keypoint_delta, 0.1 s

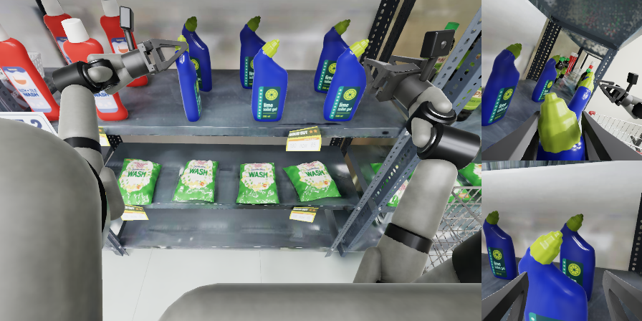R 317 226 534, -26 -14 95, 96 0 27, 65. L -139 217 590, 91 -20 36, 26 -42 -87, 36. Base. Camera 419, 0 71 70, 100 0 0

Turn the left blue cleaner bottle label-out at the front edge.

R500500500496500499505500501 L499500500505492484495509518 B500500500
